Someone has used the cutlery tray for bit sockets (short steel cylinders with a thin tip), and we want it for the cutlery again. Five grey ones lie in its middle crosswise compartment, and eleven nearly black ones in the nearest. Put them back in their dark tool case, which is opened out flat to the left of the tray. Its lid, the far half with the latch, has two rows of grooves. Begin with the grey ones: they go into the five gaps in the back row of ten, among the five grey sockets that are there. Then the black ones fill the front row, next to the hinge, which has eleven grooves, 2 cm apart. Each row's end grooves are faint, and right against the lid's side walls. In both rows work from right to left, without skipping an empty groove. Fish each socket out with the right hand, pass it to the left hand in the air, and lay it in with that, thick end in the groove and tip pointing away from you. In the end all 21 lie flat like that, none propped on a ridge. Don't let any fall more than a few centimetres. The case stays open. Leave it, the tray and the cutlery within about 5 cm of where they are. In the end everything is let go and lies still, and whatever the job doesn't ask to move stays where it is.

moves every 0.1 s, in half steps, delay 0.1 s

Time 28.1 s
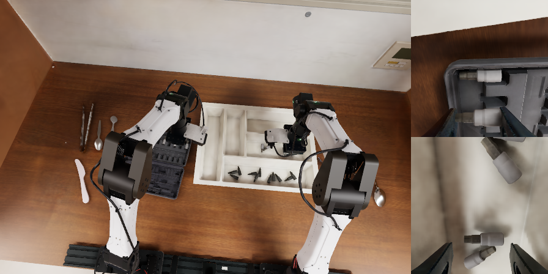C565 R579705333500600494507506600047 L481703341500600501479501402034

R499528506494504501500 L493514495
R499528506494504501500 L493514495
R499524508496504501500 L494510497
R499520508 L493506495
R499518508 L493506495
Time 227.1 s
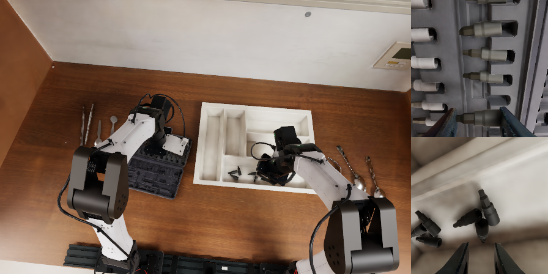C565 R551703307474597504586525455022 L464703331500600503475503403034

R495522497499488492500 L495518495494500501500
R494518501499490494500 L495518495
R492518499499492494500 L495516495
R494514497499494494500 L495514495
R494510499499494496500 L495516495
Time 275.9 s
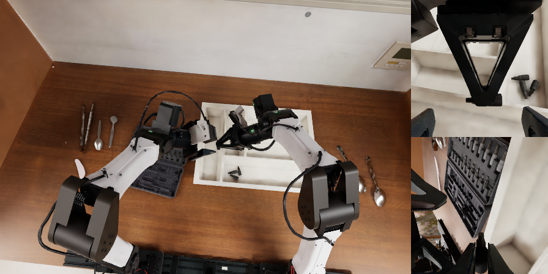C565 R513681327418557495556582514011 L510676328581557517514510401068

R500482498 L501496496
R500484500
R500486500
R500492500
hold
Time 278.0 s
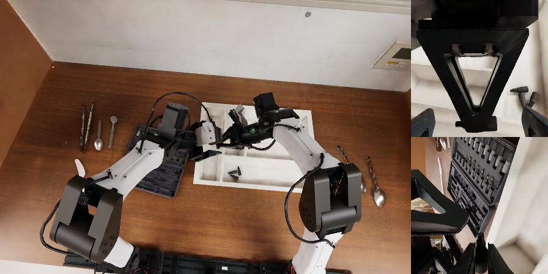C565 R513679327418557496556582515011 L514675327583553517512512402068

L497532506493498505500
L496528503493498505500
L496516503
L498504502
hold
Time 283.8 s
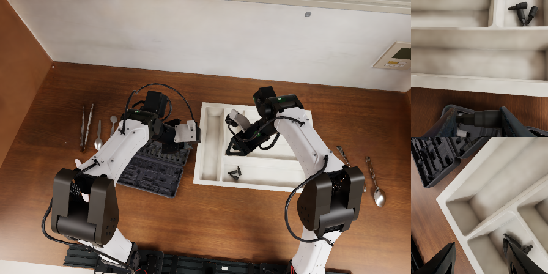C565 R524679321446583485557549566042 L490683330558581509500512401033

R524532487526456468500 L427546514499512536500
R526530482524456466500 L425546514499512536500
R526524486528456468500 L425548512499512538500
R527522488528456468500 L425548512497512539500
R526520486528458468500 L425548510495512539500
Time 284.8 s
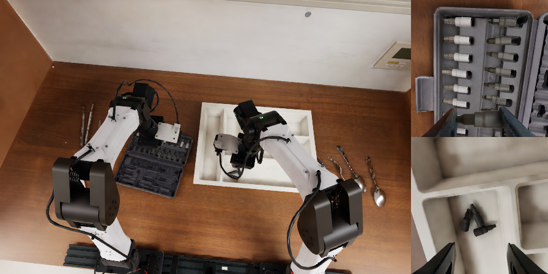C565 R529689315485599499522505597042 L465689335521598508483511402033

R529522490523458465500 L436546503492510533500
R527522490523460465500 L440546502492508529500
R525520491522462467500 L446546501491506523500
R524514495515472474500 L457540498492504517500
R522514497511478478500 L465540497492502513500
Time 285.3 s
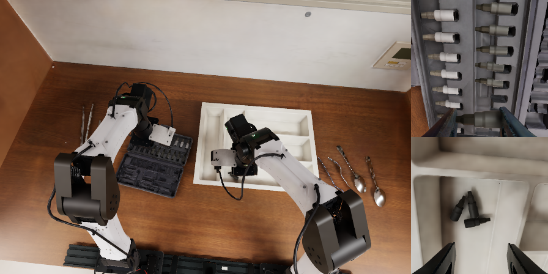C565 R531693313499599513496487599042 L455693336505600507477508403033

R520514499509484481500 L469540496491502509500
R516514496510484483500 L471544496491502507500
R514510496506488485500 L475544495491502505500
R514512496505492489500 L481542493491502505500
R512516498503496492500 L485544492490500503500
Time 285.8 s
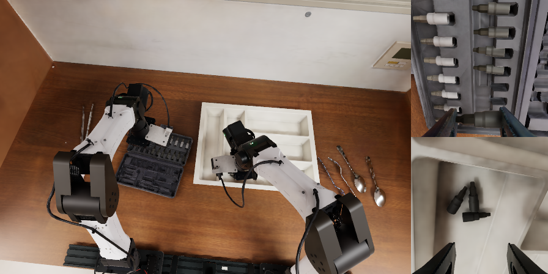C565 R533695313505598519486482597042 L452694337501600507475507403033

R512518496501496494500 L486544490490500503500
R510516497499498494500 L486546488490500503500
R510512497499498494500 L488544485488500504500
R508508499 L487544482488500504500
R508508499 L487544480486500504500
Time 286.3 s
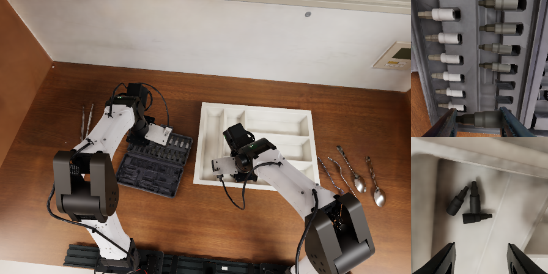C565 R534697313506598520484481597042 L451695339501600509475509404033

R508506499 L487544480486500504500
R508506499 L489542479486500504500
R508506499 L491538481488500504500
R506506497 L494522487492500503500
R504506497 L497508494
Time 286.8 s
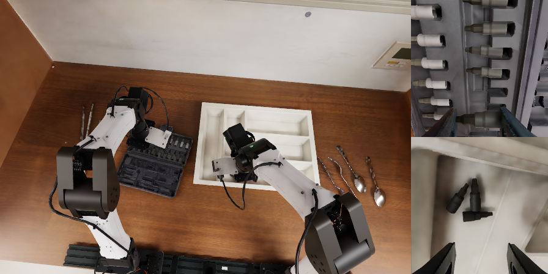C565 R534697313507598520483481597042 L450699336500600504475504403033

R502506500
hold
hold
hold
hold
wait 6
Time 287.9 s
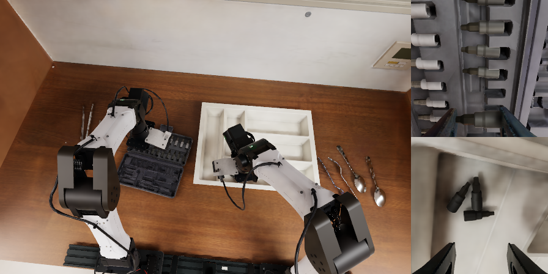C565 R535697312508598520483482597042 L450700336499600503475503403034

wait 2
R498508500 L498506500
R498518502498498498500 L498512500498500498500
R502534500494496497500 L496518501
R502542498491496495500 L496518501497500496500
R504536497492496497500 L498514502
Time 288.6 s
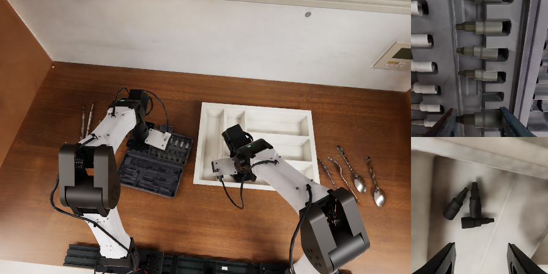C565 R534701313509598519482483597042 L449702335499600501476501403034

R504528497494498497500 L503512504
R504522499 L505510503499502496500
R504520499496498499500 L506508503
R504514497 L506506503
R504516497 L507504505
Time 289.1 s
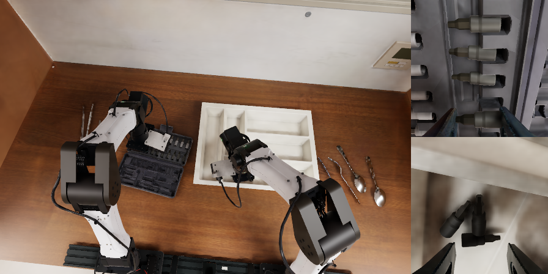C565 R534706313510598516480486597042 L448705335499600499476499403034

R504516499496500501500 L505506505499500496500
R504516499 L505506505
R506514497 L505506505
R506510499 L505500507
R506508499 L505498509
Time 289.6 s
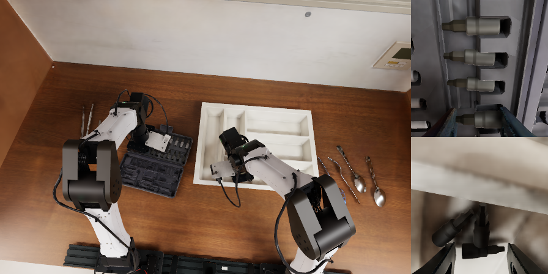C565 R534709314511598515479488597042 L448706335499600498475497403034

R506508497 L505498509
R508506497 L505498509
R508504497 L505498509
R508504497 L505498509
R508504497 L505498509
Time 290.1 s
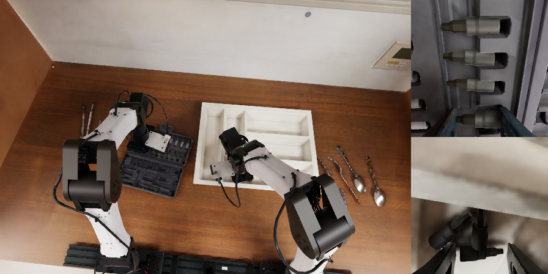C565 R534709314511598515479488597042 L448707335499600497476497403034

R506504497 L505498507
R506502497 L505498507
R506502499 L505498507
R506502499 L505498507
R506502497 L505498507
R506502497 L505498507
R506502499 L505498507
R506502499 L505496507
R506502499 L505498507
R506502497 L505498507
R506502499 L505498507
R508502499498502498500 L505498507
R510502499 L505498507
R510502499 L505498507
R510502499 L505498503
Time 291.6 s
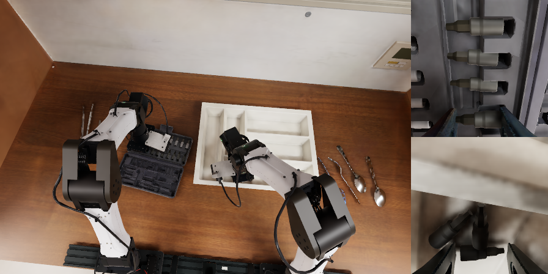C565 R535709314510598514479488597042 L449707335501600499476499403034

R508502499
R508502499
R508502499
R508502499
R508502499
R508502499
R508502499
R508502499
R508502499
R508502499
R508502499
R508502499
R508502499498500498495 L498498500500500502514
R508502499498500498495
R508500499498502498490 L498498500500500502496
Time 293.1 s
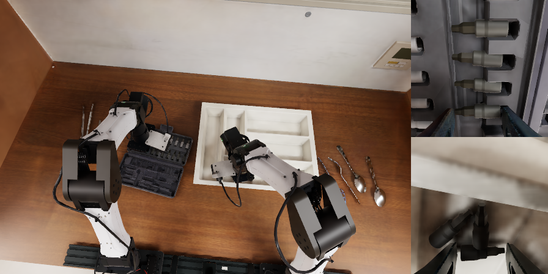C565 R535709314510599514479488597039 L449706336501600499476499403042

R506500499500500498490 L498498502500500502490
R504500501500500498490 L496498503500500502495
R502500500500500498495
R502500500500500498495
R502500502500500498495
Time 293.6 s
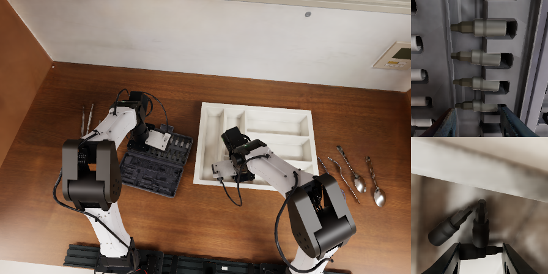C565 R535709314510599514479489597034 L449706336501600499476499403036

R502500502500500498505
hold
hold
hold
hold
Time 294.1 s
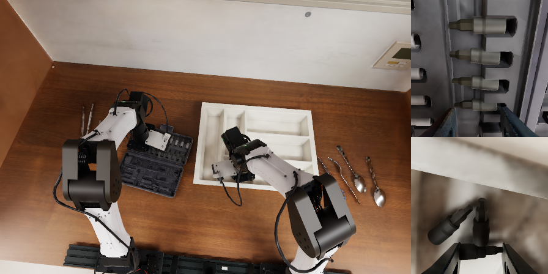C565 R536709314510599514479489597034 L449706336500600499476499403036

hold
R497488505505500503500 L501490504504500499500
R495474509509500505500 L501478506508500499500
R497442506513500506500 L509454507508498499500
R497412505517500510500 L517430506510494497500
R495392505522502515500 L537418505503482494500
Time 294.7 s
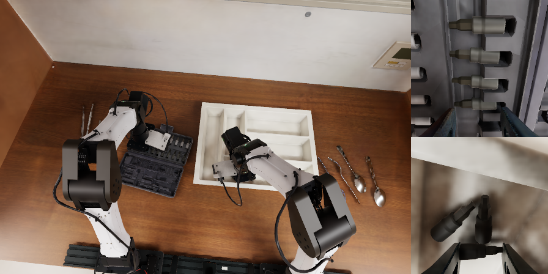C565 R536708313511599513479489597034 L449705336500600498476498403036

R489390506525504521500 L557418500497470490500
R482414502520510532500 L570428498492462487500
R475438497514516543500 L574442494486456484500
R471454492509518551500 L575456488481452482500
R461456493510520557500 L579468485477450483500
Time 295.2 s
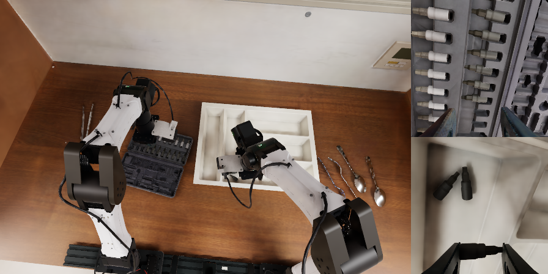C565 R537694315501597523487477596034 L458691335505600491492492401036

R455454492510520561500 L582474481473450481500
R450452491510520561500 L582472483473450481500
R450452489508520561500 L582472483473450481500
R450452489506520562500 L584470480473450481500
R450452489507520564500 L586470478473450481500
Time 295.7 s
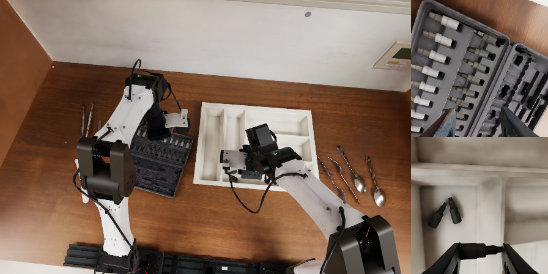C565 R532691316476592532509470595034 L471686332517596478518475405036

R450450489507518564500 L586470478471452482500
R450452487507518564500 L586470478469452482500
R452450486504518562500 L586470478469452482500
R453452484502518562500 L586470476467450482500
R454452486502518562500 L587468474467450482500
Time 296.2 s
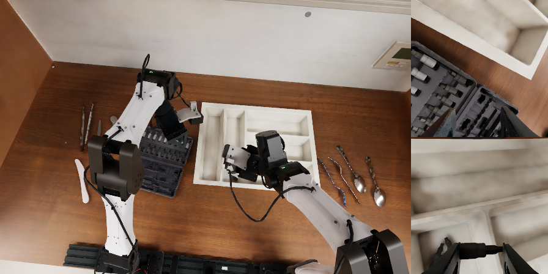C565 R526687317453577544532469589034 L485681329532590470540459418036

R454456486502516562500 L587470474465450483500
R455458484500516561500 L585470472465452483500
R467466480496510547500 L564476481474464485500
R467466480496508543500 L558478480476468485500
R466462484500506542500 L552482479478470487500
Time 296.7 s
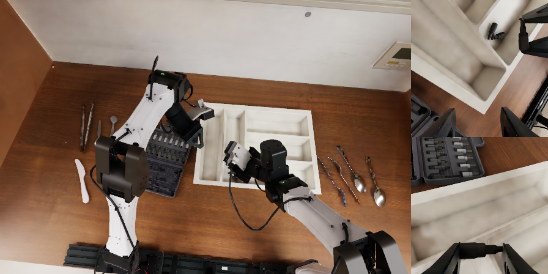C565 R521684319439557554552477582034 L498677326547582466554443438036

R468466484499506538500 L547482475478474489500
R469478480496504533500 L543480472479478491500
R469484480496500529500 L539476477485482490500
R469488480495498525500 L533476477489484491500
R471490480495498521500 L529476476489486491500
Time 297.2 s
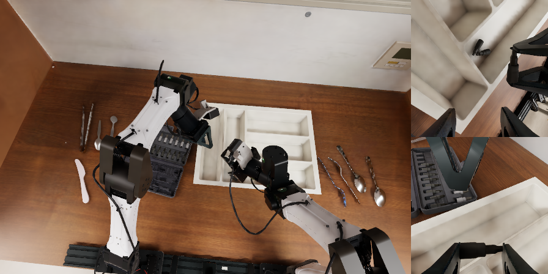C565 R519680321434544562562485577034 L506677325554577465560436452036

R473488477496496517500 L521472477493490493500
R473490481498494514500 L521470479497494492500
R472490486500494512500 L521470479499496492500
R470492486499494510500 L523472477499496492500
R472488484501494510500 L519472477499496492500
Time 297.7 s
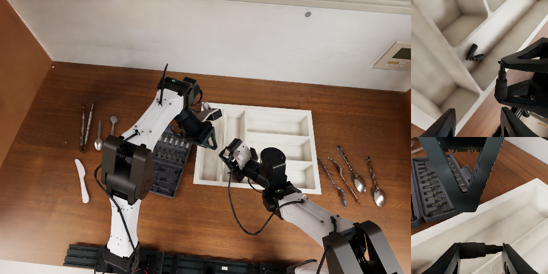C565 R517681321433541562564490576034 L509678324556575465561434457036

R478484485501494508500 L513470480499498494500
R482486484501494508500 L510468483501498494500
R482486484501494506500 L508468483501498494500
R484486486501494506500 L508470483501498494500
R484484486503494506500 L508470483501500494500
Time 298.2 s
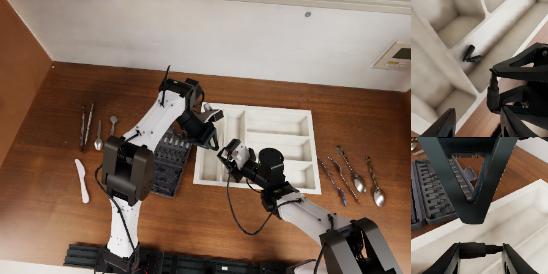C565 R516681321432540562564491576034 L510678323557574465562433458036

R486486488503496506500 L509474489503500494500
R488486489503496506500 L505484493
R493488493 L501496496
R497486496
R497488496
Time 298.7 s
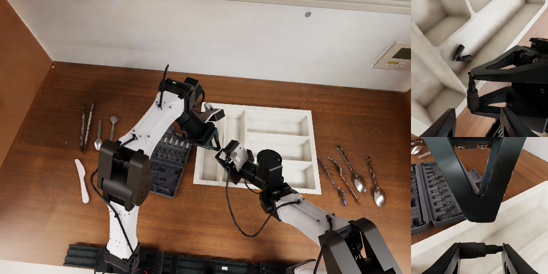C565 R514681319431539561563492577034 L511674321559573466560432457036

R498492498
hold
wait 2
L502508498498500502500
L507514493496500503500
L509518491494500503500
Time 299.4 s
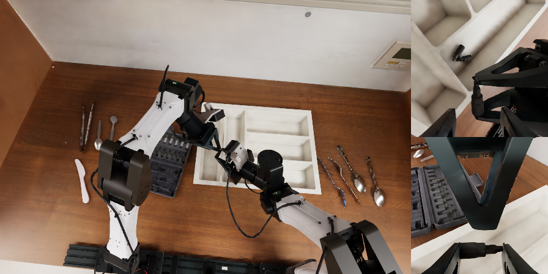C565 R514679319430538560562492578034 L511675321559573466560432458036

L511520490495500505500
L507518495495500505500
L507518495495500505500
L507522495
L505524495
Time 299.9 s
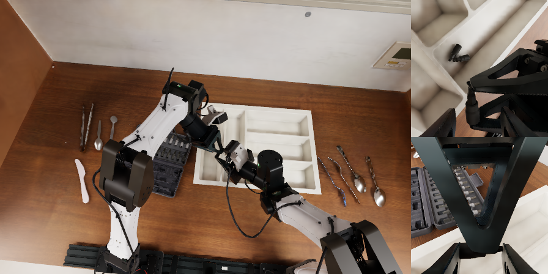C565 R514679319430537560562492578034 L514676319558573465560432458036

L503524495
L502520498
L502520498
L502518498
L500516498
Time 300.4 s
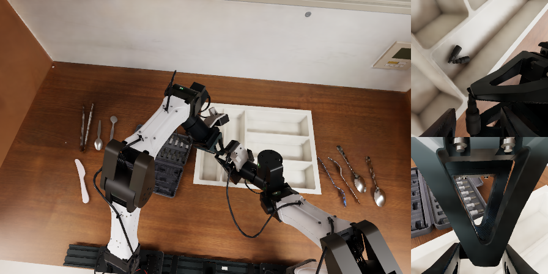C565 R514679319430537560562492578034 L515678319558573464560432458036

L500514500
L498514500
L498514500
L498512500
L498512500
L498512500
L498512500
L498512500
L498512500
L500510500
L500506500
hold
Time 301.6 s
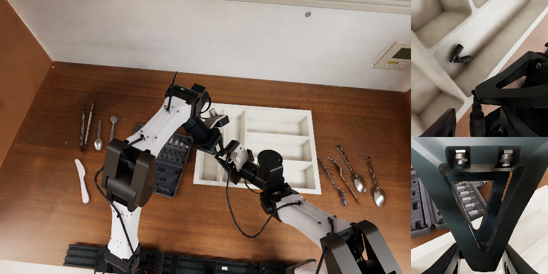C565 R514679319430537560562492578034 L515679319557573463561432459036

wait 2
L500500500500500498495
L500500500500500498495
L500500500500500500490
L500498500500500500490
L500498500500500500490
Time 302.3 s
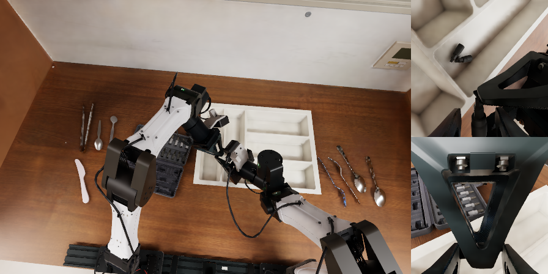C565 R514679319430537560562492578034 L514680319557573463561432460026

L500498500500500498490
L500498500500500500490
L500498500500500500492
L500498500500500500494
L500498500500500500495
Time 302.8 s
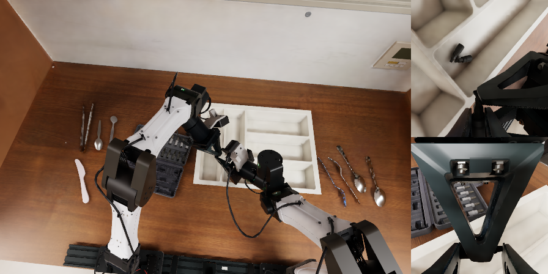C565 R514679319430537560562492578034 L515680319557573463561432460011

L500498502500500500495
L500498502500500500495
L500500502502500500505
hold
hold
hold
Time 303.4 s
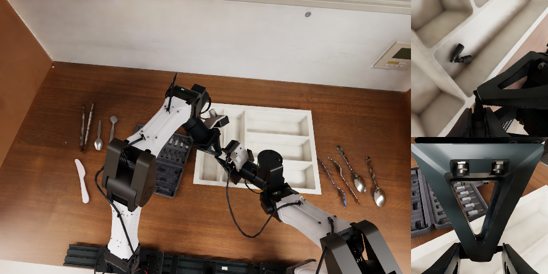C565 R514679319430537560562492578034 L515680319557573463561432460011

R500500500500500498514
R500500500500500498510
hold
hold
hold
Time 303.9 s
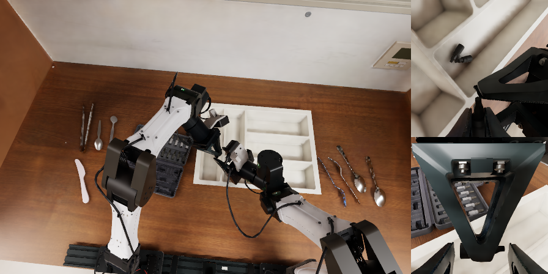C565 R514680319430538560562492578044 L515680319557573463561432459011

hold
R500496502
R509492495 L491502505
R518488487 L483504508
R528490482494508497500 L462510515503496506500
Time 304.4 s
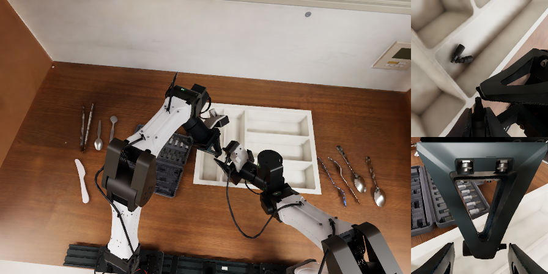C565 R514679318430538560562492578044 L515680319557574464561432459011

R531504476481514493500 L444514522505496509500
R536516483474522489500 L421520527508490517500
R535516491472528488500 L409518531513490522500
R527510502479526491500 L424508520513492520500
R520498511485526492500 L425496524519492522500
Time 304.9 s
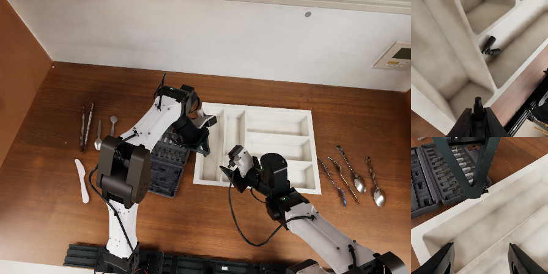C565 R519682311438553558567499574044 L504686322551579466570439463011

R516492516485528492500 L419490525521492523500
R516492514485526494500 L421488525521492521500
R516494516483528494500 L413492528521490523500
R516496514481530493500 L409496527520490526500
R514496514483528492500 L414494524520490526500
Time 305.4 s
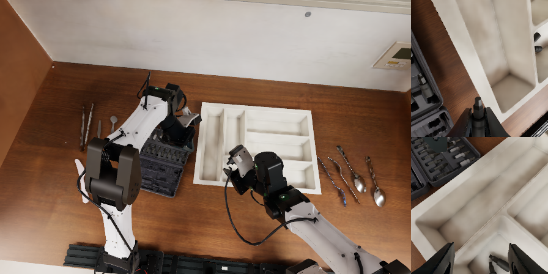C565 R523684310451567556577503564044 L490689326541588476580453463011

R512498516483528492500 L412494524520490526500
R514506516481530491500 L408494525520490528500
R512510515481528493500 L414492522520490526500
R514516514479528491500 L410494522520490528500
R514518512476530489500 L406496523520488530500
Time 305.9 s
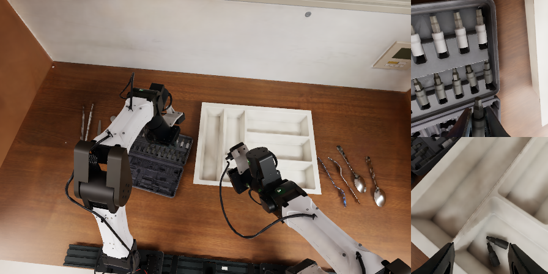C565 R525686309465579551585505552044 L475693330528595486589469466011

R510516515481528491500 L412494522518490528500
R510518515478530489500 L408496521516488528500
R512522515474532487500 L410498520518488528500
R508518515481528491500 L426492516515490524500
R506516517483528492500 L431490511513492522500
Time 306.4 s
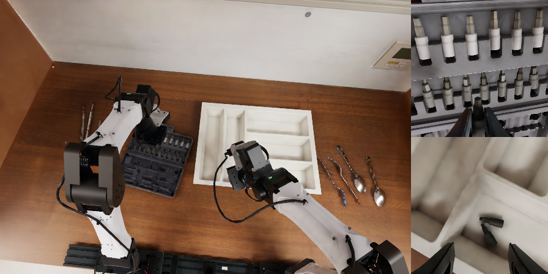C565 R527690308480590539592504538044 L460697334513599495595486471011

R508518513481528491500 L437488515515494520500
R506518515483526490500 L441488512513494518500
R504518516487522492500 L447488509510494515500
R502516516489518493500 L455488510510496513500
R502516514491516495500 L459488510509498509500
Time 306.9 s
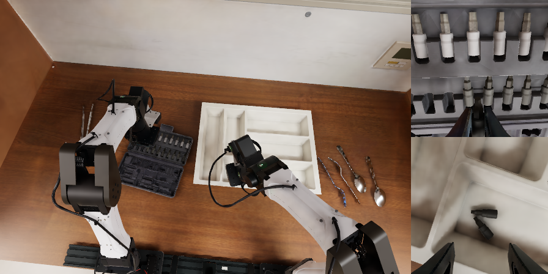C565 R529693308490595529597502526044 L452700336504600499597496474011

R502514512493514495500 L463488507507500509500
R501512510494512497500 L468488504507500507500
R500516512495508497500 L472492504507500505500
R500520514498508498500 L476494501505500503500
R502524514498506498500 L476494503
